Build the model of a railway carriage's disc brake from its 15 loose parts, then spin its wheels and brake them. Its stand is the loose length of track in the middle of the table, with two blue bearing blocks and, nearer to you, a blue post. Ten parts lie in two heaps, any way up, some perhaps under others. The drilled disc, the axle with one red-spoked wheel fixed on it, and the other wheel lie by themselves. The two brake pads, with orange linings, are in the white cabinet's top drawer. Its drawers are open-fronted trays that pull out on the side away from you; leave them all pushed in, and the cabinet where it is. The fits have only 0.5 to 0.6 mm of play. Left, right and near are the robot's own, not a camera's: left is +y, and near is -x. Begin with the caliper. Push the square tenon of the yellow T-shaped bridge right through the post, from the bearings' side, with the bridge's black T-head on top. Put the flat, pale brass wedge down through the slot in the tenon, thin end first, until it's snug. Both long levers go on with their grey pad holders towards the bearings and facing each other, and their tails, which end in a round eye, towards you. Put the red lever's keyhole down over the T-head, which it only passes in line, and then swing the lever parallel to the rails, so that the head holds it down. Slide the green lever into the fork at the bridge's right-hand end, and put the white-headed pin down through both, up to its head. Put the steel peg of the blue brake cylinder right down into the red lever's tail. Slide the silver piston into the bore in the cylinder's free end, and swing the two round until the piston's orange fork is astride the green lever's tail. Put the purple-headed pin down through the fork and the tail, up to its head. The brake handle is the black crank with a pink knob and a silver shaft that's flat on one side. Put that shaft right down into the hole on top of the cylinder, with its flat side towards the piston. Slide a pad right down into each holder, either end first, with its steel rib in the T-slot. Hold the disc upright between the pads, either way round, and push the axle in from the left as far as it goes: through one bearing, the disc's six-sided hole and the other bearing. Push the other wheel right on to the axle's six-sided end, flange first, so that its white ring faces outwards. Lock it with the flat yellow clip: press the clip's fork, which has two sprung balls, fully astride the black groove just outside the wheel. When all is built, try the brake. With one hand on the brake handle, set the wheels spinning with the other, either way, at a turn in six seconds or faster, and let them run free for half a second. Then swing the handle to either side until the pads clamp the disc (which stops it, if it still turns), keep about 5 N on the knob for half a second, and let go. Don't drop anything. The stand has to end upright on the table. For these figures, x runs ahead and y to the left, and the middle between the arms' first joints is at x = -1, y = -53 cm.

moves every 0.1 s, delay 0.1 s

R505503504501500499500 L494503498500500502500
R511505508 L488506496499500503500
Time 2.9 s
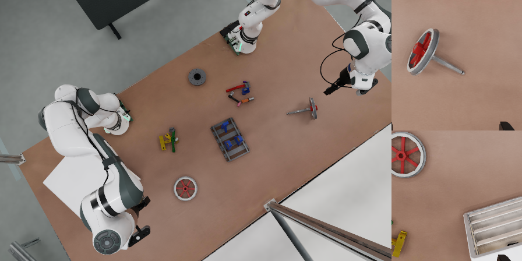C580 R437746209495599511418502443090e381699299 L662757345499600495423496436089e598700449

R525512518503500496500 L472515491498501507500
R539517527505501494500 L456521485496501511500
R553524537506501491500 L441529480495502515500
R561528543507502490500 L431534478494502517500
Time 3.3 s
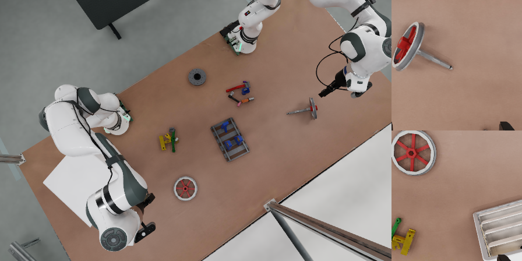C580 R448751216499599517419509442090e382699300 L650764340488599492423486438089e597700448

R564531548508502489500 L426536478493502519500
R564531550508502489500 L425536479493502519500
R563530551508503488500 L425536481493502519500
R562528551508503488500 L426535481493502519500
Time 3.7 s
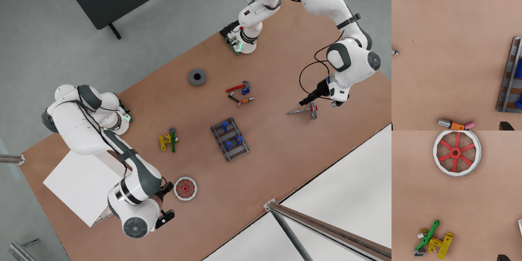C580 R466761228508597524420520444090e384699301 L630775333470595488426469440089e596700448

R562527551508503488500 L426535481492502519500
R561527551508503489500 L427535480492503518500
R562527550508503489500 L434533481492503517500
R563528549508503489500 L440530482493502515500
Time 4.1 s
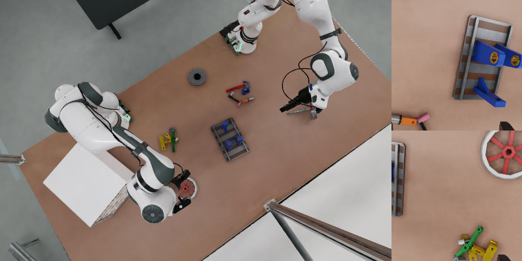C580 R485770243518593532423534446090e386700302 L608785327452586482432451445089e595700446

R564529548509503489500 L455522485494501512500
R565530547509503489500 L467515488495501509500
R566530545509503489500 L482507492496501505500
R567530545509503489500 L491501495497501503500
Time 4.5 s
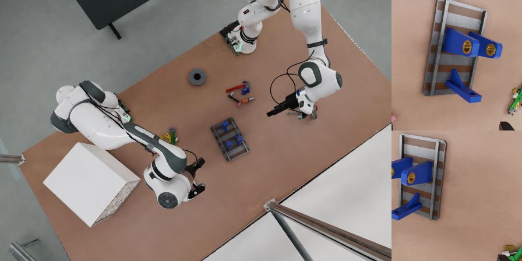C580 R503779258528587540427546450090e390701302 L596792323444580480437443447089e595701444

R561527541509503490500 L495498497497500502500
R556524537508502491500 L496497497497500502500
R543516527506502493500 L496497497497500502500
R533510519505501494500 L497497497497500501500
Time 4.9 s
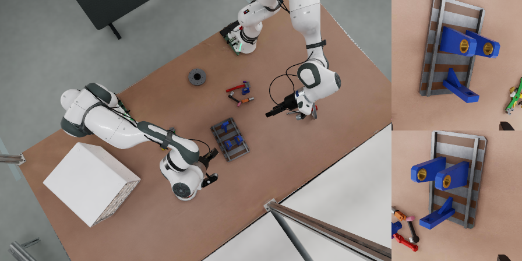C580 R520789272535581546430556456090e397703300 L596792322443579479438441448089e595701443

R521502510503501495500 L498498498
R514496504502501496500 L498499500
R511493500501501496500 L498499501
R509493500501500496500 L499499502
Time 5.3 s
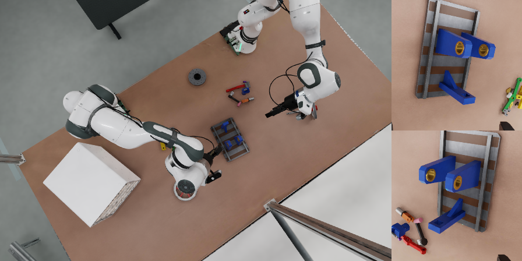C580 R523791273536581547430557457090e398704300 L595792322442579478438440449089e595701443

R509493500501500496500 L499499502
R509494501501500496500 L500498502
R507495500 L500498502
R505497500 L500498502
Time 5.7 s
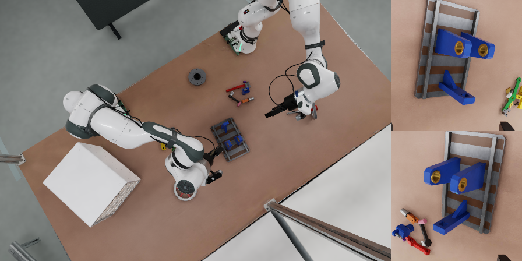C580 R524789273539579547431559458090e398704300 L595792322442579478438440449089e595701443

R503499500 L500498502
L500499502
hold
hold
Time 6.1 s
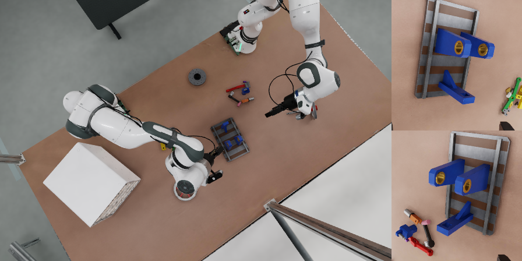C580 R525789273539579547432560457090e399704299 L595792322443579478438440449089e595700444

hold
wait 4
R492502503500503504500 L497501505503497499500
R485505506500507507500 L493503511507493498500
R467511514500516515500 L484506526514485495500
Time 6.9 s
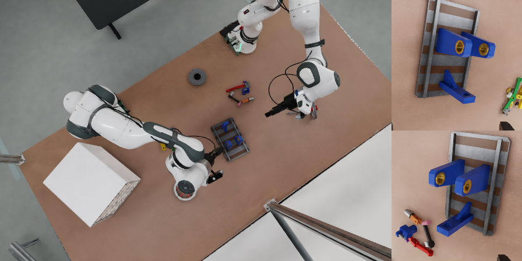C580 R525789273539579548431559459090e398704300 L595792323443579478439441447089e594700446

R449517521499523522500 L477509539520477492500
R426522529496532529500 L470512556525469487500
R410523535493539533500 L465514567528462483500
R400523539490544534500 L463515575527458481500
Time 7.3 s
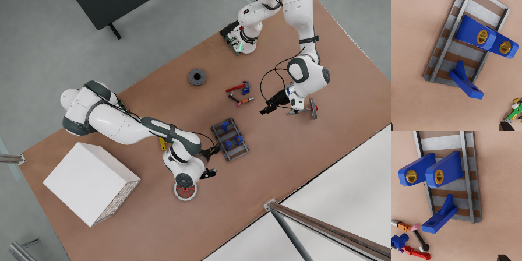C580 R513796279530586540410540482090e392701306 L586796334453587484455461420089e587698455

R395523540488546533500 L463515578526455479500
R393524538486548530500 L465515578523453478500
R394526534483549527500 L468514576520452476500
R402524528482546522500 L473512568515455477500
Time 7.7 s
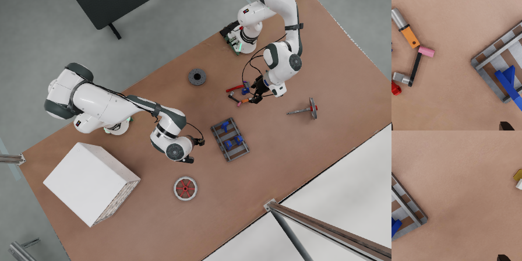C580 R488804292513597523403507525090e377697321 L571802356476597494493492401089e574698472

R409522522481542519500 L477509561511459477500
R427516510483533513500 L487504547507468482500
R441511501485525509500 L494500535505476485500
R460504493489516505500 L502495520503486490500
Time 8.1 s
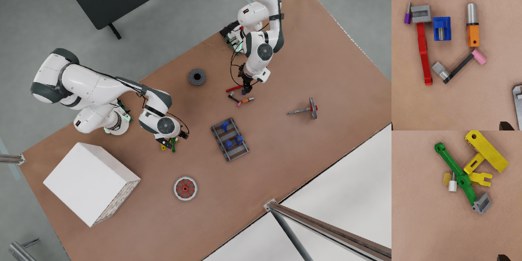C580 R469810301502600508418497557090e364697334 L562806372494600499529500404089e564701485

R472500489491510503500 L506493510502493493500
R481498488493506502500 L507492503501497496500
R484498488494504502500 L506491501501499496500
R485498489494503502500 L505491500501499497500
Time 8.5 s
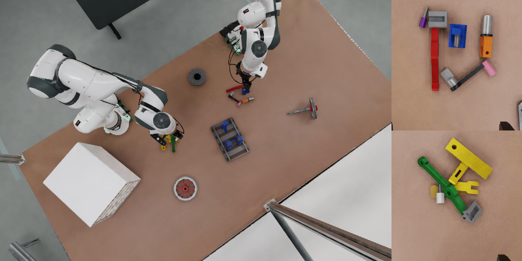C580 R465811301501600505422498562090e360699338 L563807374497600499535500406089e562702488

R485498490494502502500 L503491500501500497500
R487498493495502501500 L501490500
R490497496496501501500 L500491499
R493497498 L499493499
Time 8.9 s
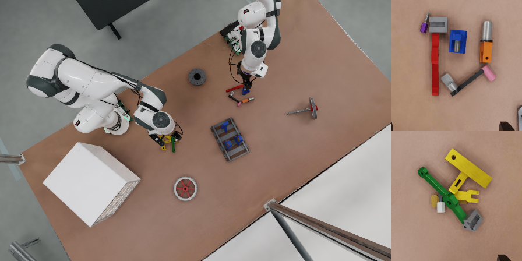C580 R463811299500600501423499564090e359699339 L563806374500600500535500406089e562702488

R497498500 L499496499
R499499502
R501501502
R501501502
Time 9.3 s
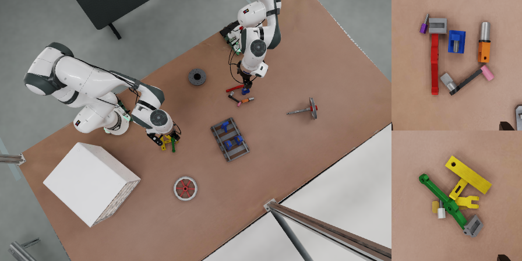C580 R461810298500600499423501564090e357700341 L563804374500600500535500406089e562703489

R502501502
R502501501
R503501501
R503501501
R503501501
R503501501
R503501501
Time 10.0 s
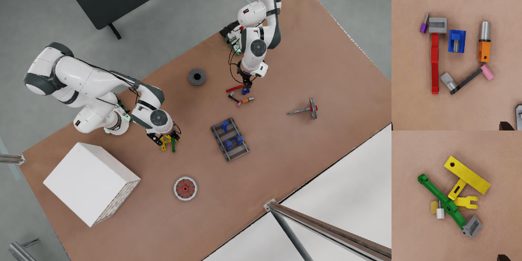C580 R461810298500600499423500564090e357700341 L563804374500600500535500406089e562703489

R503501501
R503501501
R502501501
R502501501
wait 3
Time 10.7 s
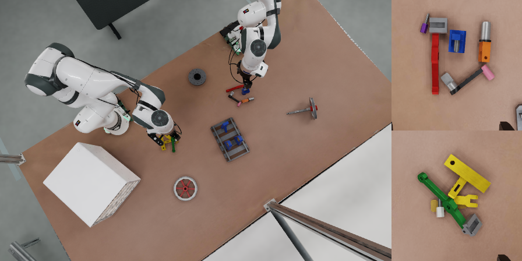C580 R462811299499600500423500563090e358699340 L563804374500600500535500406089e562703489

hold
hold
hold
R497497496503496500460
R494495492505492500460
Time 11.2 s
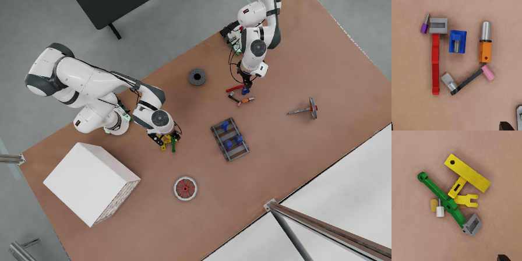C580 R462811299499600500423499563088e358699339 L563804374500600500535500406089e562703489

R489491483511481501461
R485488476516472501479
R482495469521465499495
R482504466524461498500
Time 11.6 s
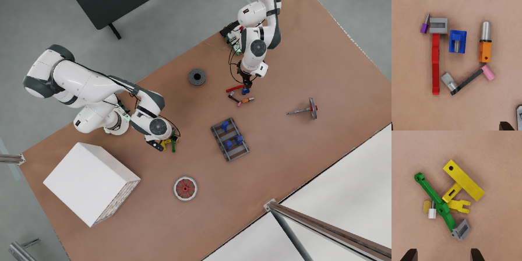C580 R457807293496599511410492543048e360698335 L563804374500600500535500406089e562703489

R484527468524462497500
R487545471523465496500
R489563475521468495500
R490572477521471494500
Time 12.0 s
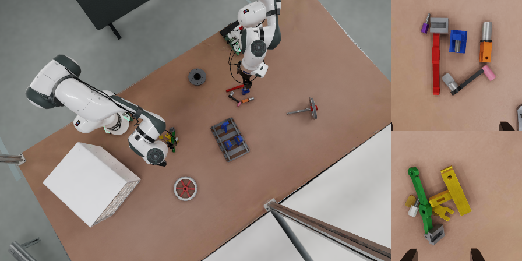C580 R449819283490594534401489502048e372697320 L563805374500600501535501406089e562702489

R494570479518475493500
R496565480517479492500
R501549484513484492500
R504535487511489492500
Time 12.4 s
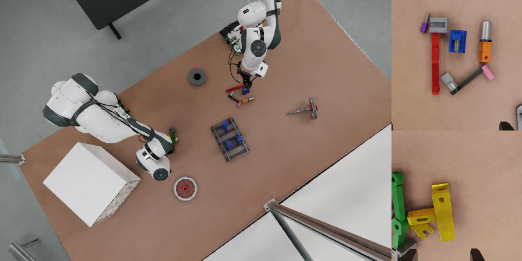C580 R445837278483588544403492479048e385699307 L563805374500600500535500406089e562702489

R507518492507495492500
R508506496504498493500
R509498499502500493500
R508495501502501493500
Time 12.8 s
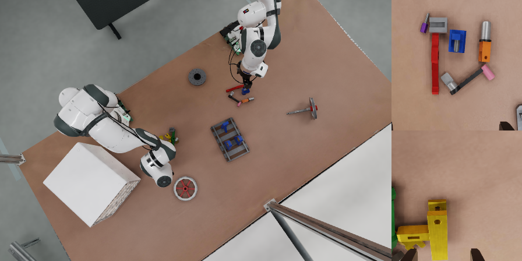C580 R445843275481586547404494473048e392702300 L563805374500600500535500406089e562702489

R507496501502502493500
R506496502502502494500
R504497501501502495500
R502497501500501496500
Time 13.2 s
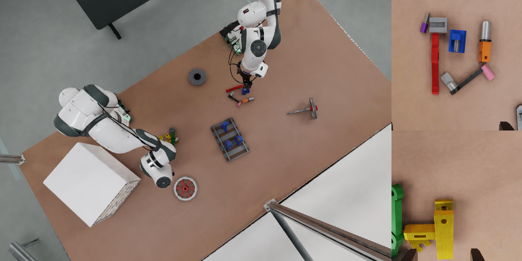C580 R447842275485586549403498474048e391702300 L563805374500600500535500406089e562702489

R500497501
R499497502
R498498503
R498499503
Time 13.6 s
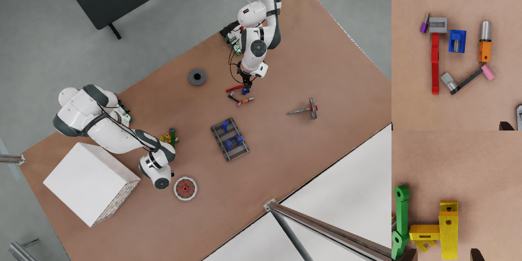C580 R447842275487586549403500474048e391701300 L563805374500600500535500406089e562702489

R498500503
R499500502
hold
hold
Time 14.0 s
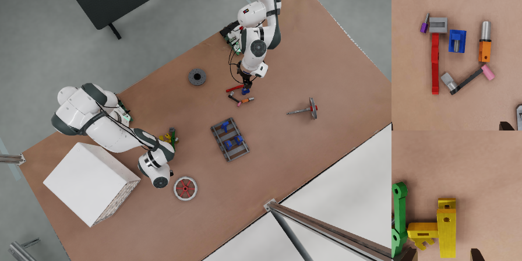C580 R446841276487587548403500474048e390701301 L563805374500600500535500406089e562702489

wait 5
R500505501
R500509504
R498519510
R496528516
R494537520
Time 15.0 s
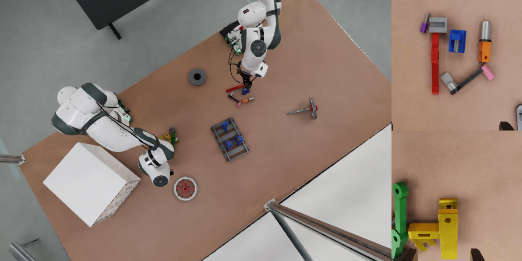C580 R446844278488587548403501475048e391701301 L563805374500600500535500406089e562702489

R494543522
R495542521
R497539519
R499531514
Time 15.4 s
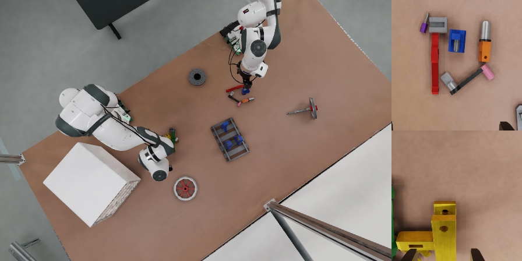C580 R444854284488587548403500475048e394702299 L563805374500600500535500406089e562702489

R500525511
R501518507
R501514506
R501511504
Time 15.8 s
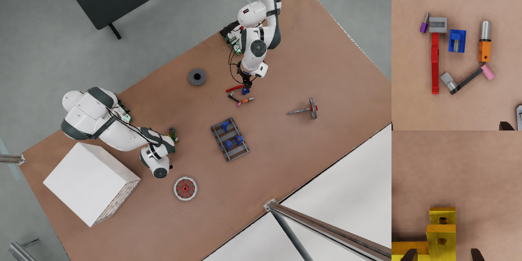C580 R444859286488587548403500475048e396704298 L563805374500600500535500406089e562702489

R501509504
R502508503
R502508503
R502508503
R502508503
R501507503
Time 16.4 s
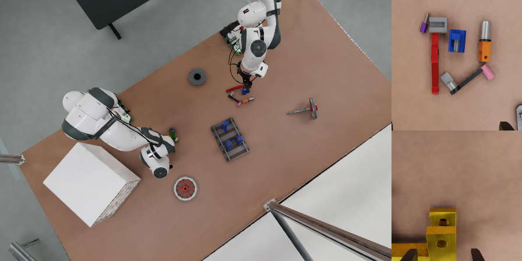C580 R444859287488587548403500475048e397704297 L563805374500600500535500406089e562702489

R501506501
R501503499
R502501497
R502499496
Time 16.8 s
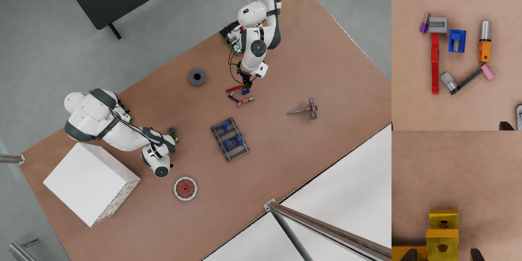C580 R444861288487587548403500474048e399705297 L563805374500600500535500406089e562702489

R501498497
R500498499
R499498501
R499498502
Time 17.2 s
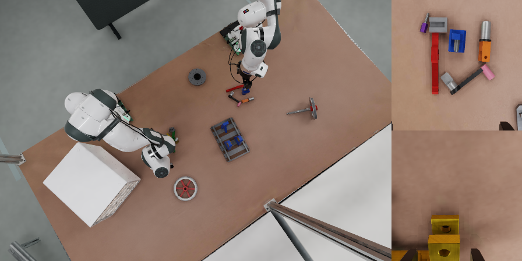C580 R444861287487587548403500474048e399705296 L563805374500600500535500406089e562702489

R499498502
R499498502
R499498501
hold
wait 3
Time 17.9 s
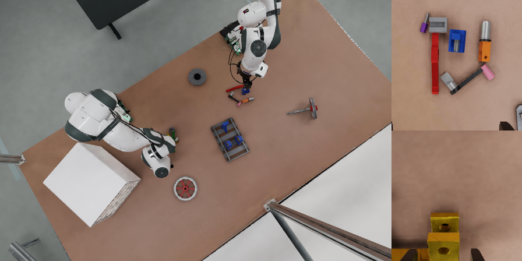C580 R444861287487587548403500474048e399705296 L563805374500600500535500406089e562702489

R500499500500500500460
R500499500500500500460
R500499500500500500460
R500500500500500500472
